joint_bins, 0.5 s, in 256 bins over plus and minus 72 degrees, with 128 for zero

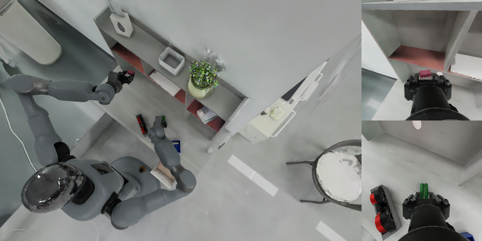R joints -8 66 -63 89 99 -33 44, 522 33 37, 43 25 -87, 51 -86 0, 31. L joints -57 -30 98 -116 -140 4 -66, 586 305 371, 72 23 -65, 30 -95 -1, 44. Camera 288 -314 1611, 20 15 -97, 62 -79 0

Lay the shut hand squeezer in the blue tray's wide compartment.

151 103 104 150 86 135 59 0 128 159 138 112 180 178 186 0
